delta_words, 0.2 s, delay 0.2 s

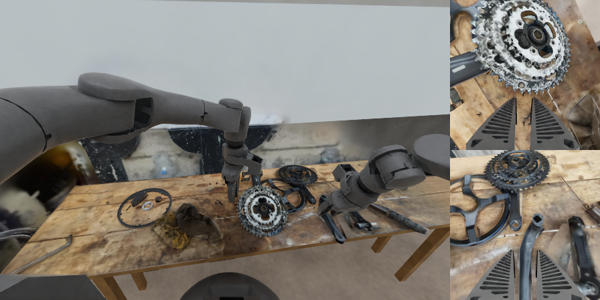R 380 547 471, -1 92 40, 100 0 3, 44. L 32 524 528, -1 100 1, -37 1 -93, 29. Base. Camera 571, 0 50 86, 100 0 0

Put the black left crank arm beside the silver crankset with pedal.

R right 0 tipaway 0 open 1 L right 4 down 4 near 2 cw 1 tipleft 1 open 1
